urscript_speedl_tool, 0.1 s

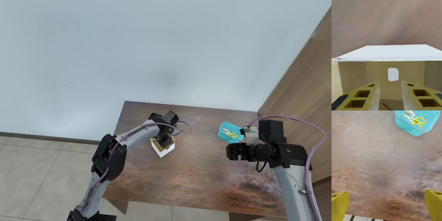R 324 613 298, -6 89 46, 100 4 6, 87. L 11 808 446, 10 97 20, 58 11 -81, 24. Camera 864, 2 77 64, 100 -3 0

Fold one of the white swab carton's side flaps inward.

speedl(in_tool([0.014, -0.193, 0.180, 0.35, 0.34, -0.44]), a=5) # right
rq_move(41) # right
speedl(in_tool([0.008, -0.030, -0.148, -0.04, 0.42, 0.01]), a=5) # left
rq_move(193) # left
